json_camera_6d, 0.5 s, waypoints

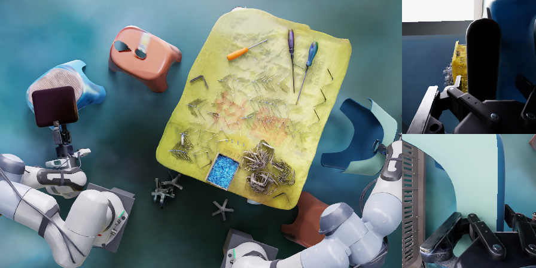R 782 62 1675, -7 -29 95, 92 35 18, 46. L -641 -58 1789, -18 -98 1, -1 1 100, 88. Camera 1592, 0 0 -100
{"right": {"position": [0.782, 0.062, 1.675], "rotation": [0.385, -0.891, -0.240, 0.920, 0.349, 0.177], "gripper": 0.046}, "left": {"position": [-0.641, -0.058, 1.789], "rotation": [0.983, -0.182, 0.007, -0.005, 0.008, 1.000], "gripper": 0.088}}

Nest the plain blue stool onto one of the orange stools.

{"right": {"position": [0.757, 0.051, 1.544], "rotation": [0.303, -0.903, -0.304, 0.951, 0.266, 0.159], "gripper": 0.006}, "left": {"position": [-0.634, -0.010, 1.777], "rotation": [0.983, -0.185, 0.004, -0.005, -0.004, 1.000], "gripper": 0.088}}
